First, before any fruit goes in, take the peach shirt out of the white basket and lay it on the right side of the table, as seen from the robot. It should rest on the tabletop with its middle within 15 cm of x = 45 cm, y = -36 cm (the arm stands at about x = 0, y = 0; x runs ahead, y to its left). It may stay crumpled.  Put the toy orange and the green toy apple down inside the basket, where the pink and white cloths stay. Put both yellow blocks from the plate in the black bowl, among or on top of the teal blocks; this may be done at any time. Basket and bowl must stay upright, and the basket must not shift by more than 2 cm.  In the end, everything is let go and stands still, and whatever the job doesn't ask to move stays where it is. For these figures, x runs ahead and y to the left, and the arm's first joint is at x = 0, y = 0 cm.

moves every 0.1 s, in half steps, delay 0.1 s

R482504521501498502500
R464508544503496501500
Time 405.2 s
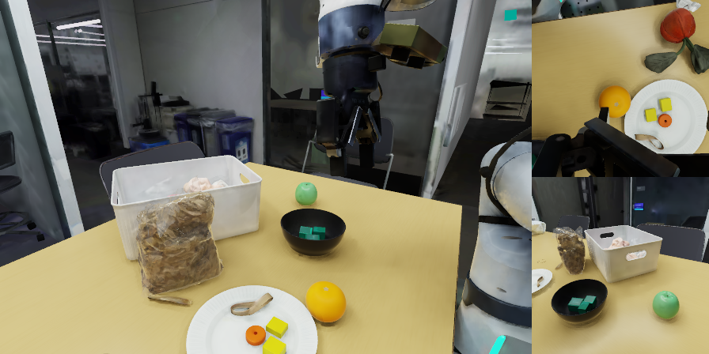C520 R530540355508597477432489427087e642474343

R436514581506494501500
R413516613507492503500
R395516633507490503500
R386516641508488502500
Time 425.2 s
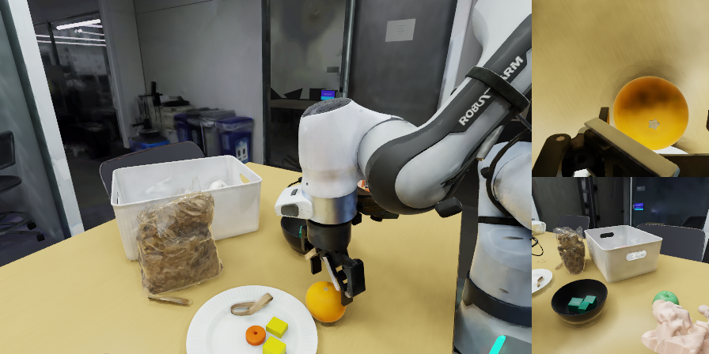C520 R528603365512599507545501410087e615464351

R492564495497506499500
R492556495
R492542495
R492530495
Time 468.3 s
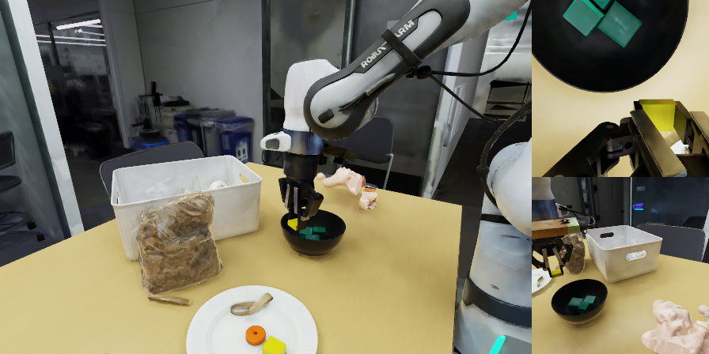C520 R517587405498600498546499411031e609463356

R555506645503550493490
R538534608503536493490
R523558578503524493490
R509570544504512495490
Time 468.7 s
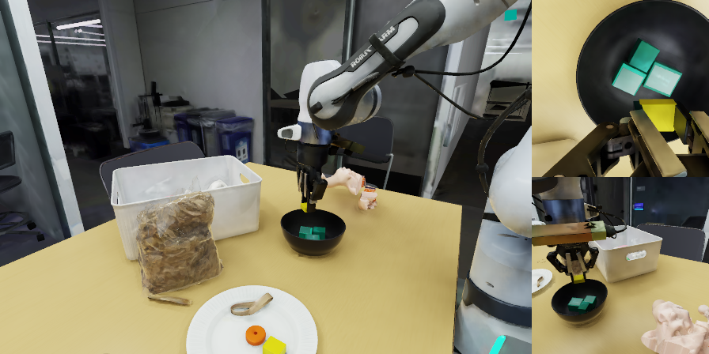C520 R525588424497600498525499403031e606463360

R502570525506506494490
R500560514506502494490
R502550511505502497490
R503542508505502497490
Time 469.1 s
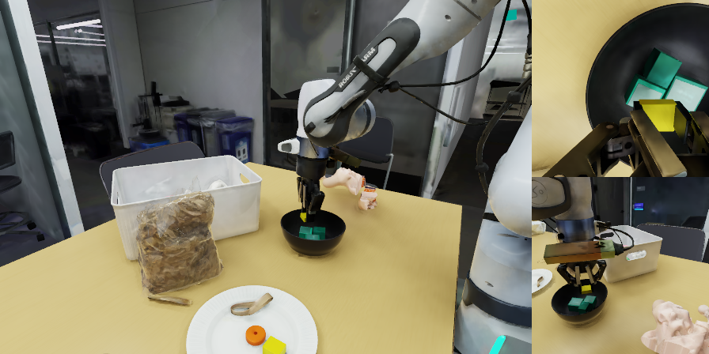C520 R525597428499600498522498403031e600463366

R504540507505502497490
R505530504
R505520504
R504512502506502498514
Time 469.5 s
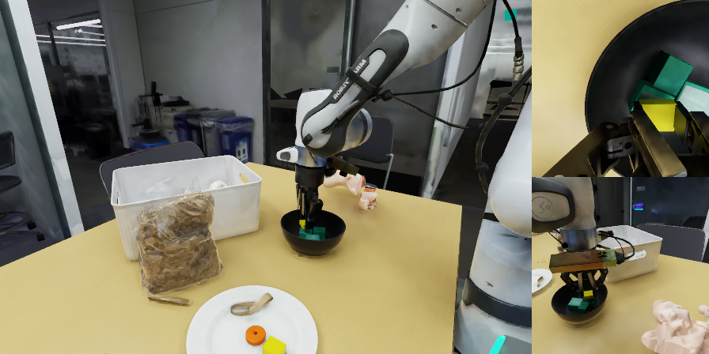C520 R525603428499600498522498402031e595464369

R504506502506500498512
R504504502506500498512
R506502501506500498506
R506502501
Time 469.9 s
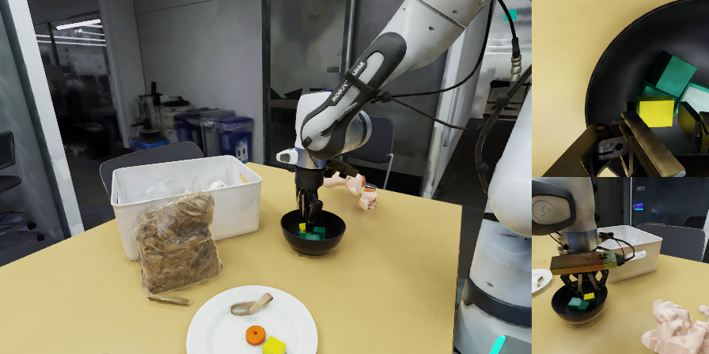C520 R525603429499600498522498402043e595464370

R506502498
R505502497
R502500496
hold
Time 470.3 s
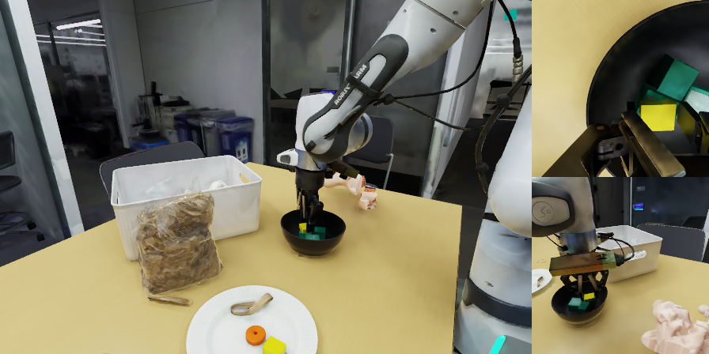C520 R525604429500600500522500402043e595464370

hold
R500496500
R500496500
R502496499
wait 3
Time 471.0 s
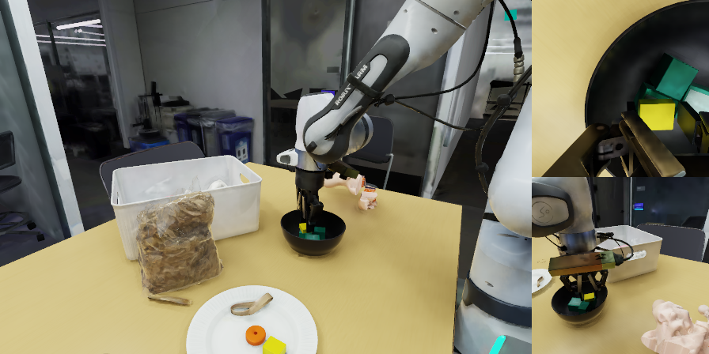C520 R525604429500600501522501402043e595464370

hold
hold
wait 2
R500470500
R500440500
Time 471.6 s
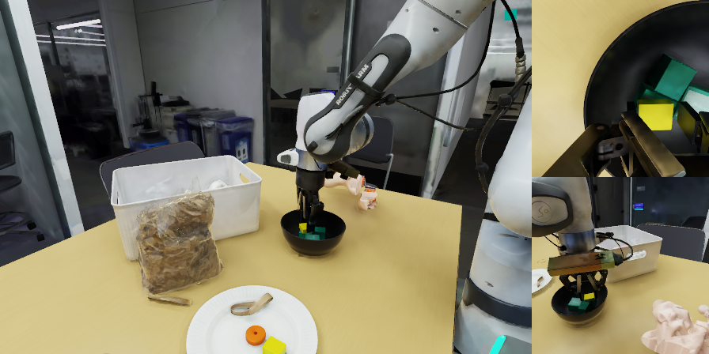C520 R525604429500600501522501402043e596464369

R492412469497508499500
R482392438497518499500
R469420392497528499500
R458456356498536501500
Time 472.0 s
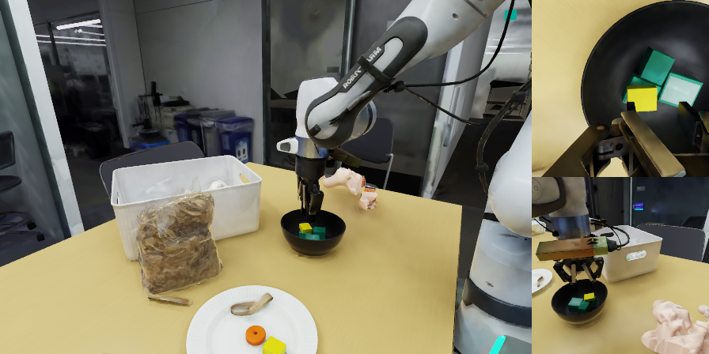C520 R524594425500600501517501401043e602463363

R456494331497542499500
R459516320496544500500
R458522323494546502500
R455520329495546503500
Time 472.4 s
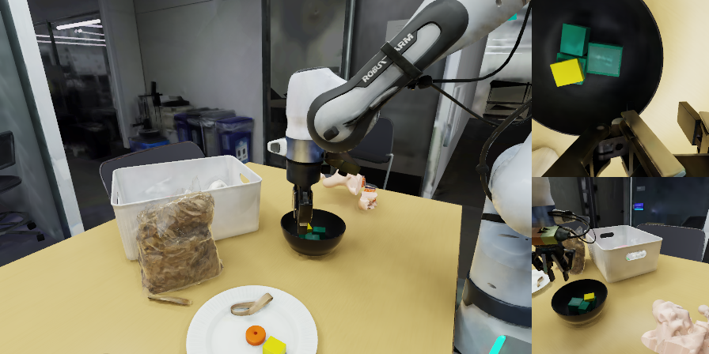C520 R517591401501600502497502400043e608463354

R452520331496548505500
R450520333496548505500
R449520331495546503500
R445522329495546503500
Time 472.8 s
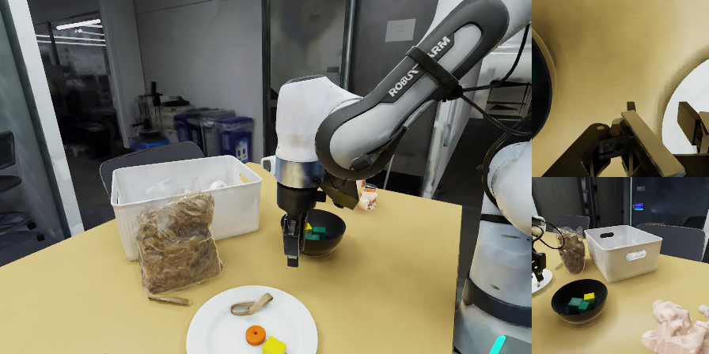C520 R511594376501600503475503403043e608464350

R443524330492546503500
R439524330489544502500
R443520356488536500500
R448518381487530499500
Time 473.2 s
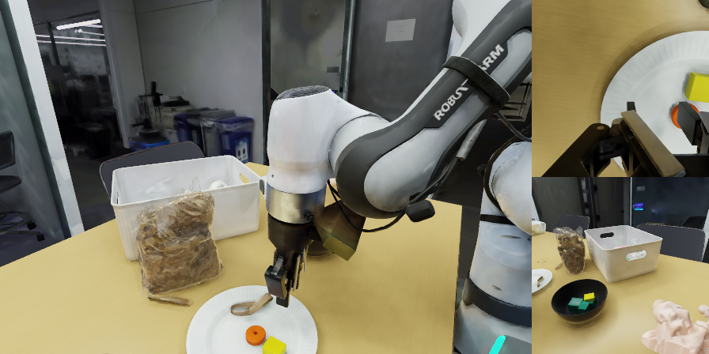C520 R506597354499600505454504411043e605464348

R460512423487518499500
R469508456490510499500
R475506476492504498500
R478504483494502499500
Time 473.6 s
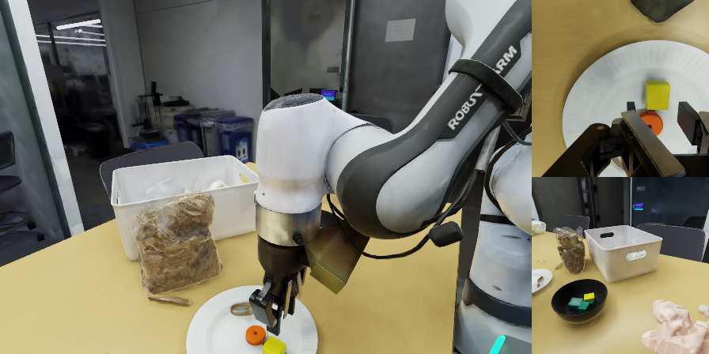C520 R503598344499600503446502416043e601464349

R479502485494502499500
R479502485494500499500
R482502487
R489502490
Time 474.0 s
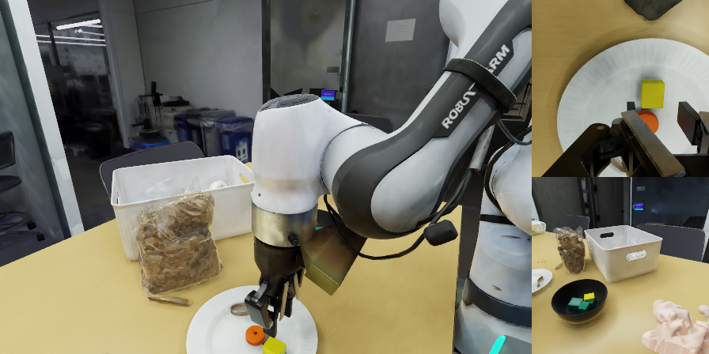C520 R502598342499600502445501416043e599464350

R494502494
hold
hold
R504498502
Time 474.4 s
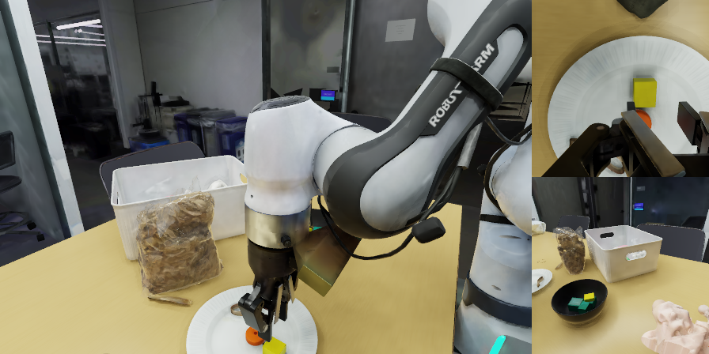C520 R500599341500600500445500416043e596464351

R504498502
R505498504
R505498504
R505498504
R505498504
R505498504
R505498504
R505498504
R505498504
R504500502
R504500502
hold
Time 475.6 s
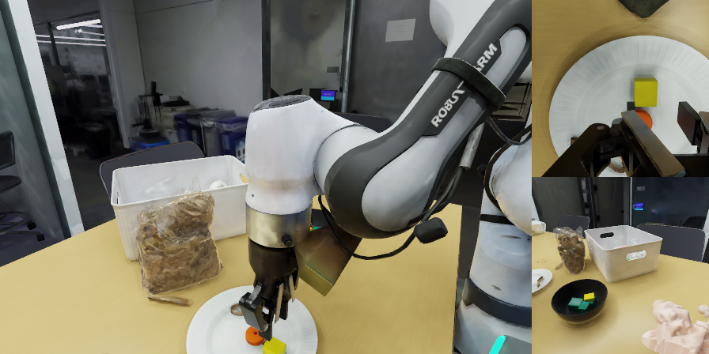C520 R500598342500600500445500416043e597464351

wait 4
R499518498
R499538498
R499558498
R493572497
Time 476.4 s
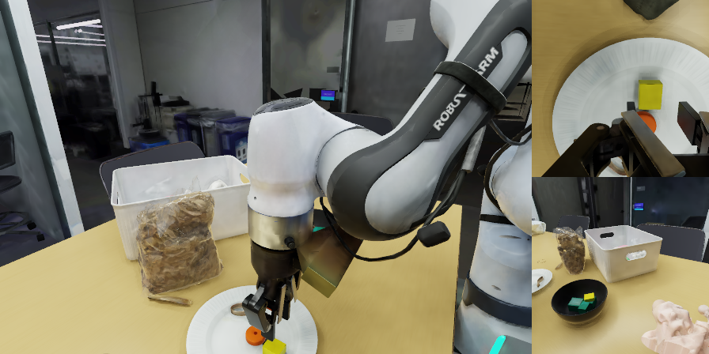C520 R502600342500600501446501416043e596464351

R490572492
R488566489494504502500
R488556484494504502500
R488548484494504502500
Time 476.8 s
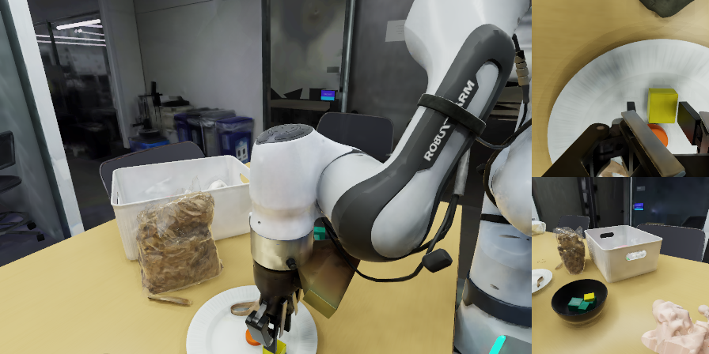C520 R502608344501600503447503415043e589465355

R488536484494504502500
R488526484494506502500
R486518485495506503500
R486512485495504503500
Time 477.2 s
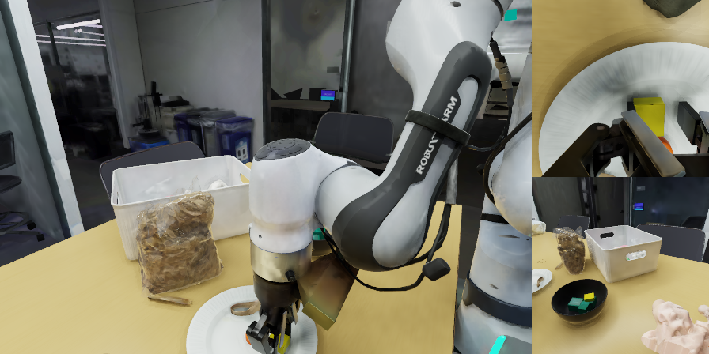C520 R502613344501600502447502415043e584466358

R486508485495504503460
R486508485495504503460
R486506485495504503460
R488506489497504502470
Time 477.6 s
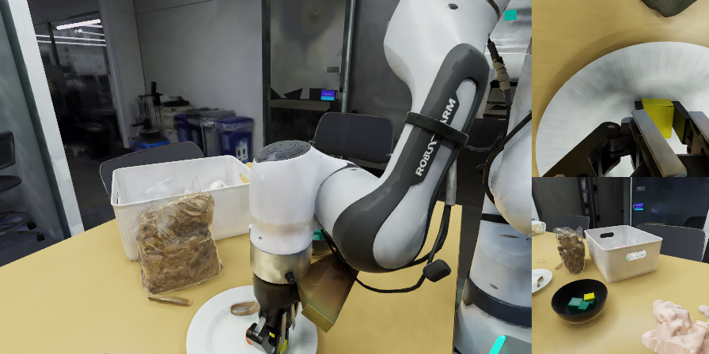C520 R502613343501600501447502415028e583466359

R492506491498502501474
R496506493497502499474
R500476496497500499474
R501446497
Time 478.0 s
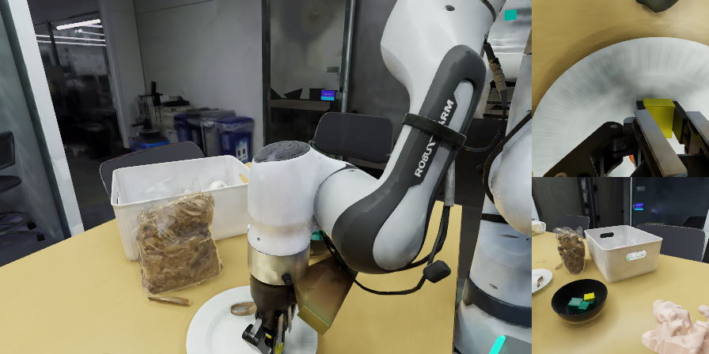C520 R500613342499600501446500416026e583466359

R507414507
R511384521
R515384524
R520396523
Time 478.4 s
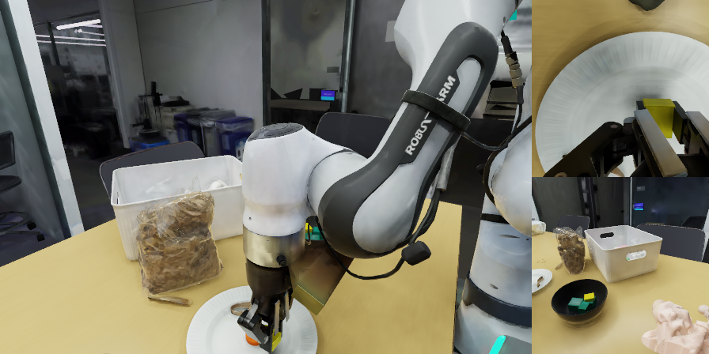C520 R499606343500600498444499417026e588465355

R520426513
R520452506
R520472502
R521480499
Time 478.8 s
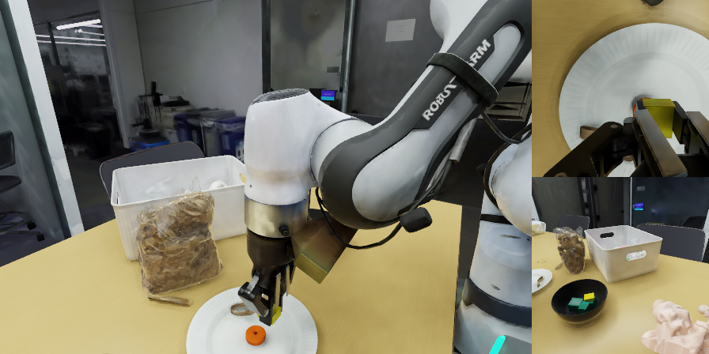C520 R499597345499600501445501417026e598464350

R519484497
R516484499
R512488500
R508492502
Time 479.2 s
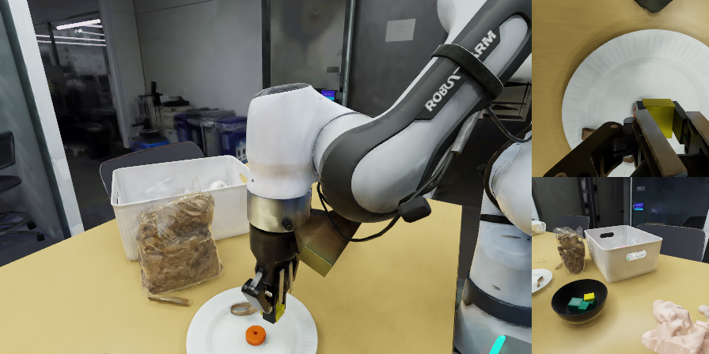C520 R501595345500600500446500416026e600464349

R504498502
hold
hold
R497504499
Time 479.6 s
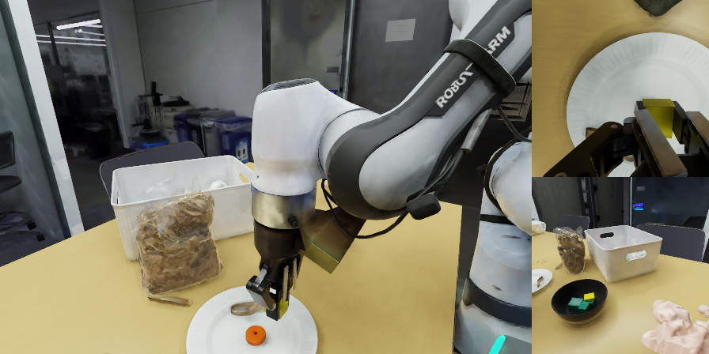C520 R502594345499600500446500416026e603464348

R496504498
R496504498
R496504498
R496504498
R496504498
R496502498
R494502499
R494500499
R494498499
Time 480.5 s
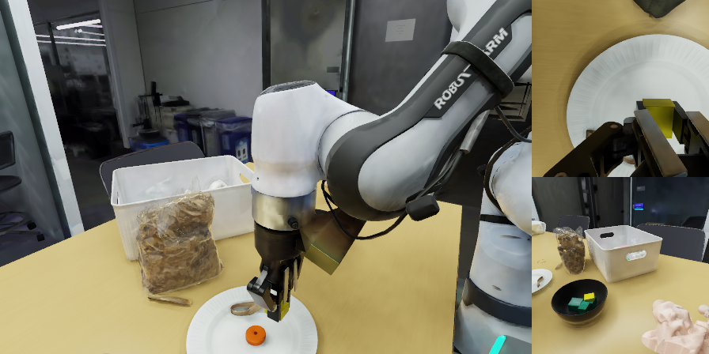C520 R503595345500600500446500416026e602464348

R493498500
R493498500
R496498500
hold
hold
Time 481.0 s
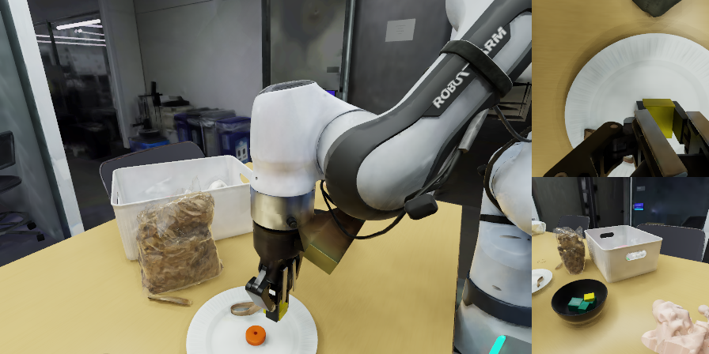C520 R502594345500600500446500416026e602464348

hold
R509492530500508500490
R520482558500512500490
R538470604500522500490
R559458638502528499490
R576456660502532499490
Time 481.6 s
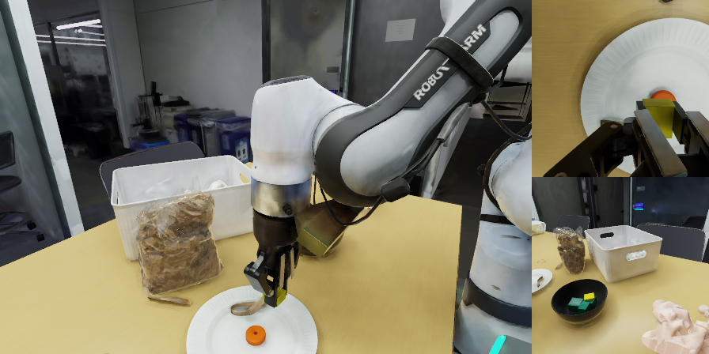C520 R502593354500600499440499420026e604464349

R585456666503532501490
R588466664503532501490
R589476662502532499490
R590484659502532499490
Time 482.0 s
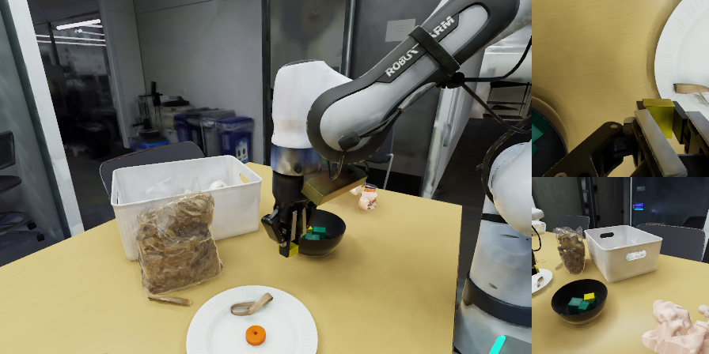C520 R510587380499600499427498432026e610465346

R589490662502532496490
R583500649502530496490
R574508635501528494490
R556536595501518494490
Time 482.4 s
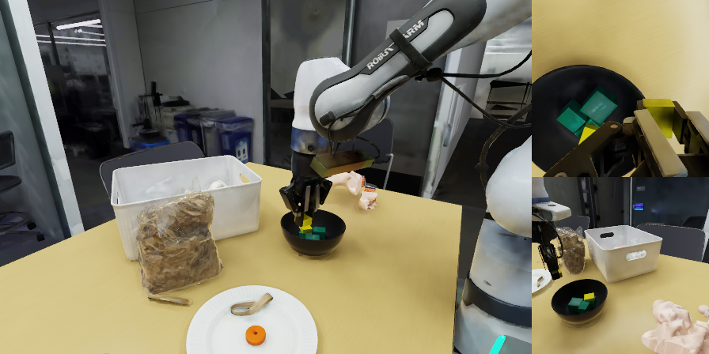C520 R521586405498600499415498447026e610465346

R538560563501510494490
R518570531
R510572512
R509564504
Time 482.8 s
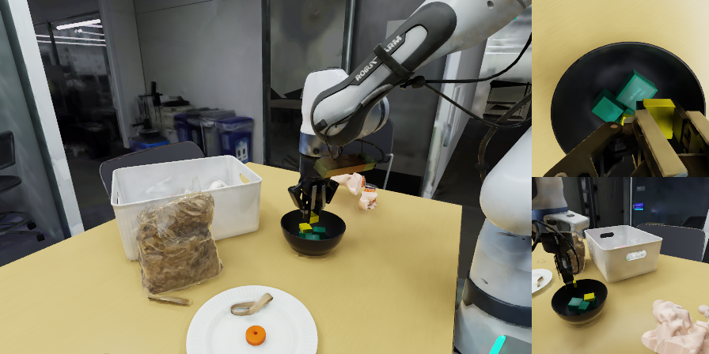C520 R526592415499600499412498453026e605464351

R508554502
R510546501
R510542501
R512532500
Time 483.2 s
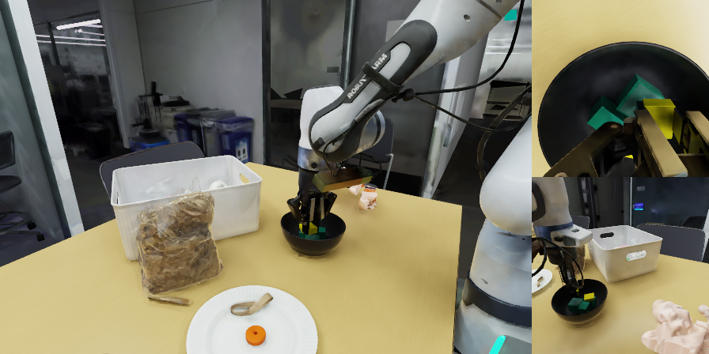C520 R526600416499600498412498453026e600463357

R512524500
R511514498503498498514
R511508498503498498512
R511506498503498498512
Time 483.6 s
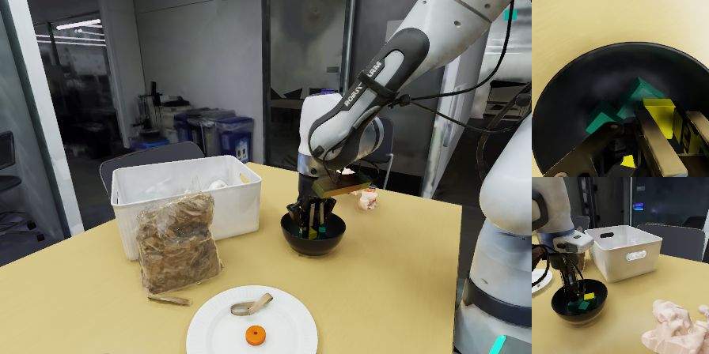C520 R526603416499600498412498453029e598463360

R511504498503498498505
R511504498
R511504498
R508502497
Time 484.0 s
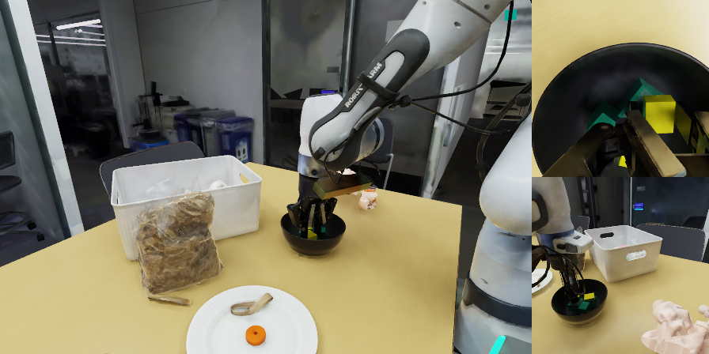C520 R526604416499600499412499452038e598463360

R504500500
hold
hold
R500496500
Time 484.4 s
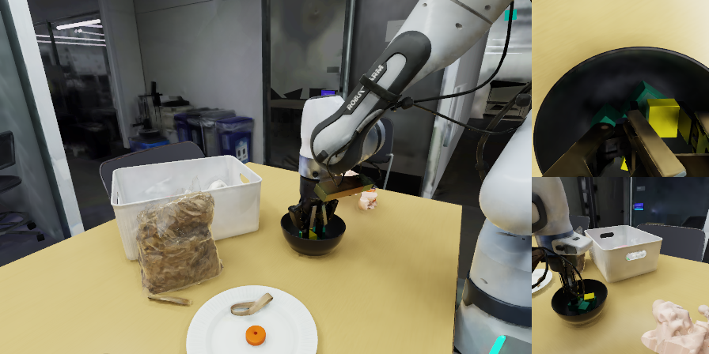C520 R527604416500600499412500452038e598463360

R500496500
R500496500
hold
hold
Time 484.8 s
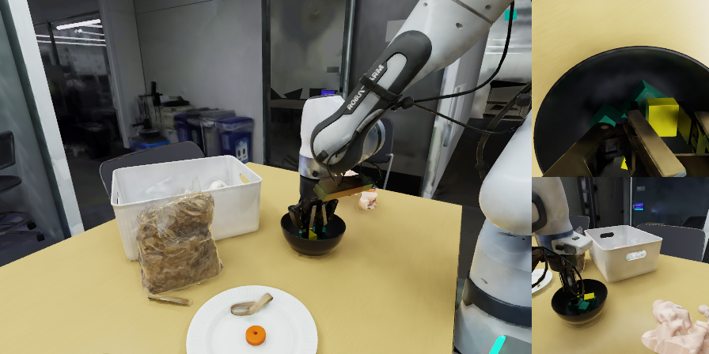C520 R527604416500600500412500452038e598463359

hold
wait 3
R502472499
R502446499
R504400495500500500511
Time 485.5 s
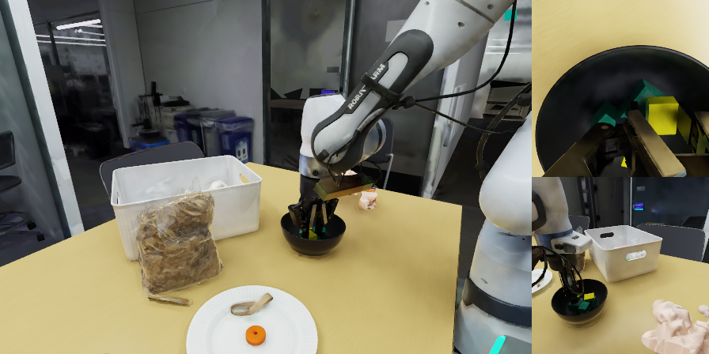C520 R527603416500600500412500452038e599463358

R506362494500500500511
R510340489498500501536
R514334484498500501527
R511362481498500504537
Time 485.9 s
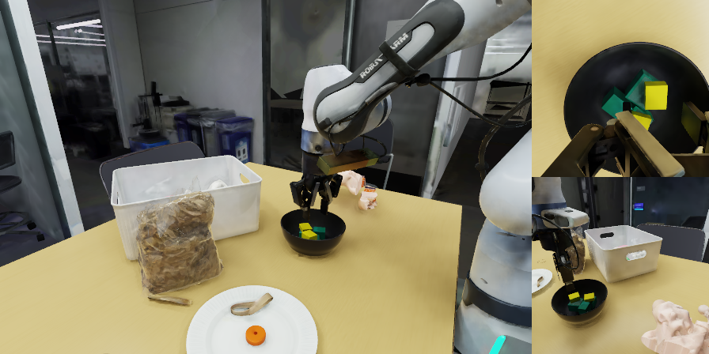C520 R528586416501600502412502453055e609464347

R509392480495498503527
R503436482495498503517
R496468486492496503508
R491486489492496503500
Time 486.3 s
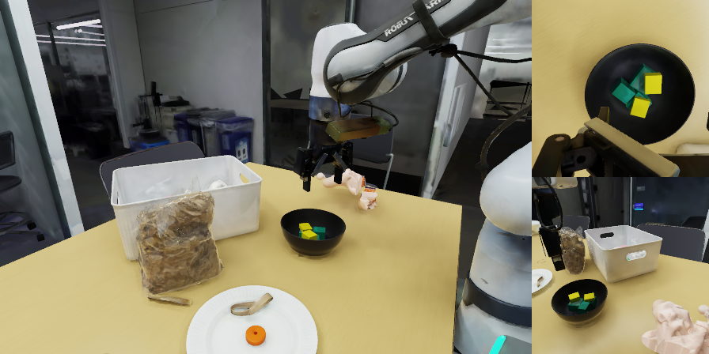C520 R531571415501600504411502454088e618468337

R489494490491496501500
R489496490491496501500
R489496490491496501500
R488496493492496503500
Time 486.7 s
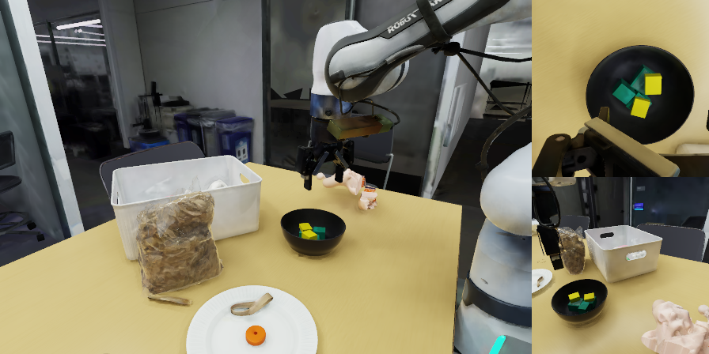C520 R531570414501600503411502454087e619468337

R488496496494496502500
R489500498
R492502498
R494502499
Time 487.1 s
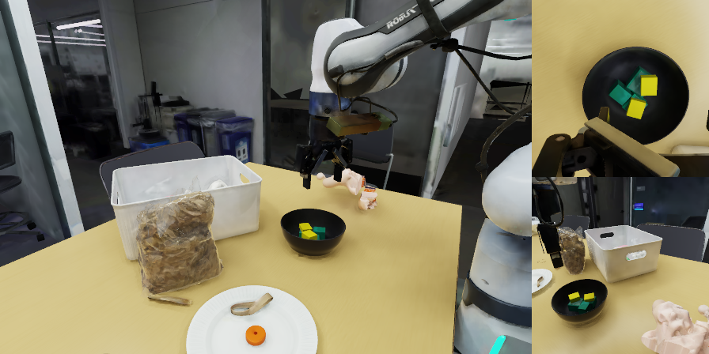C520 R530569414500600501412501452087e619468338

hold
hold
hold
hold
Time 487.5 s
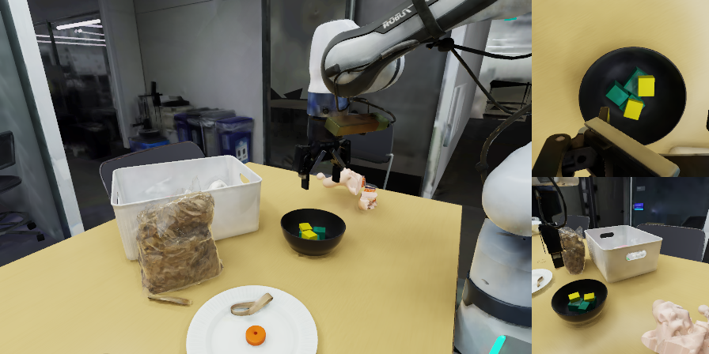C520 R530570414500600500412500452087e618467339

hold
hold
hold
hold
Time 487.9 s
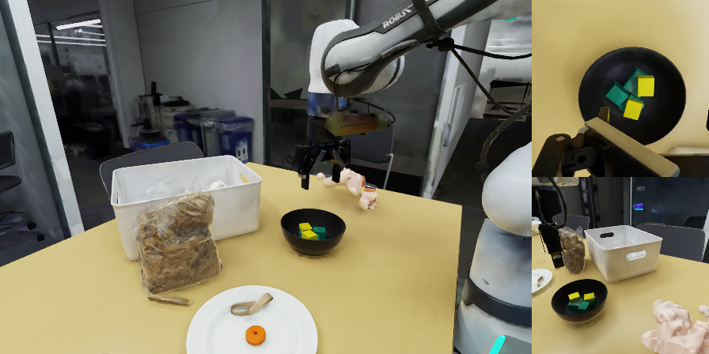C520 R530570413500600500412500452087e618467339

hold
hold
hold
hold
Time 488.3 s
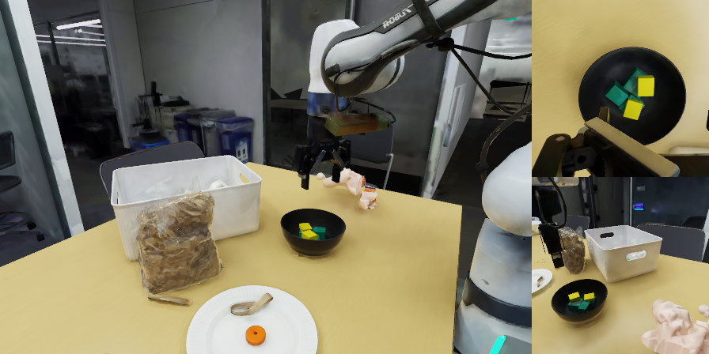C520 R530569414500600500412500452087e618467339

hold
hold
hold
hold
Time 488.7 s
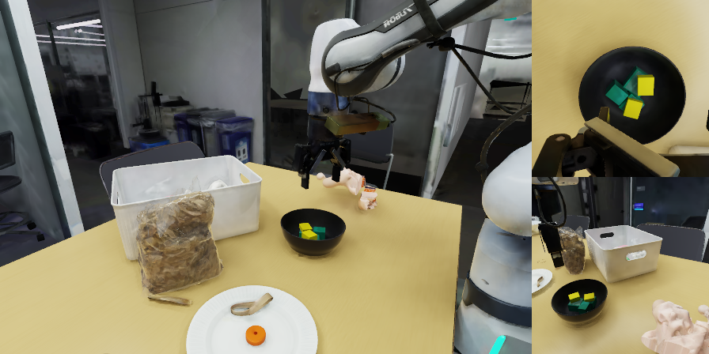C520 R530569414500600500412500452087e618467339

done
